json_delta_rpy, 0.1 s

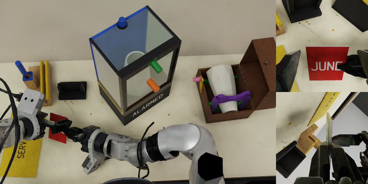R 280 162 68, 42 86 -30, -48 49 73, 4. L 308 186 89, 48 -50 -72, -41 -85 31, 77. Camera -9 2 875, 44 -4 -90, -5 -100 1

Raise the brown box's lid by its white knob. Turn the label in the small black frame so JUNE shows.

{"right": {"position": {"x": 0.9, "y": 0.0, "z": 0.1}, "rotation": {"roll": 0.0, "pitch": -0.1, "yaw": -0.1}, "grip": 0.00}, "left": {"position": {"x": 0.9, "y": -0.8, "z": -1.6}}}
